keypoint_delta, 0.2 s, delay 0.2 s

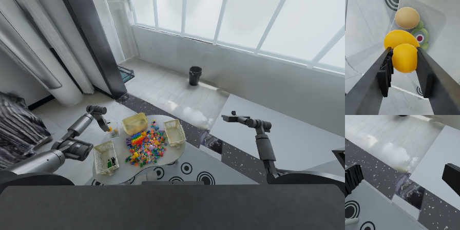R 489 806 654, -3 67 74, 100 3 1, 96. L -610 927 606, -2 100 9, 61 8 -79, 22. Base. Camera 1029, 0 77 64, 100 0 0

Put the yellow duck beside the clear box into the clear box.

R500500500 L500540502490499512508502488 B500500500
